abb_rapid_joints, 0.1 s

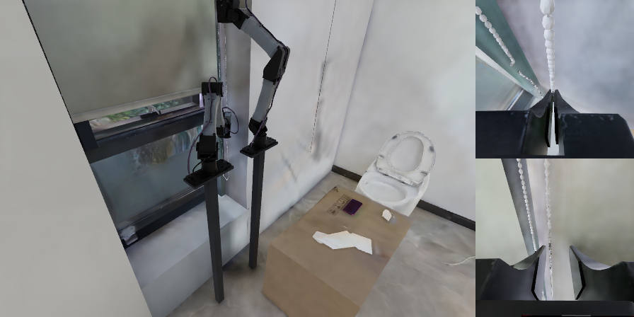R joints 15 75 111 -22 58 -12, 307 -238 1592, 72 -69 12, -69 -72 1, 32. L joints -48 137 55 60 9 4, 323 -235 957, 48 -79 -38, -85 -52 1, 3. Camera -634 633 1572, 60 -61 -52, -71 -70 0
T_ROB_R: MoveAbsJ [14.7,75.4,111.3,-22.3,57.7,-12.1], vmax, fine, tool0;
T_ROB_R: g_MoveTo 32.5;
T_ROB_L: MoveAbsJ [-48.2,137.5,54.6,60.1,9.4,3.6], vmax, fine, tool0;
T_ROB_L: g_MoveTo 2.5;

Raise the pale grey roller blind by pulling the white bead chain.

T_ROB_R: MoveAbsJ [10.4,78.5,115.3,-25.5,50.0,-9.1], vmax, fine, tool0;
T_ROB_R: g_MoveTo 31.7;
T_ROB_L: g_MoveTo 0.0;
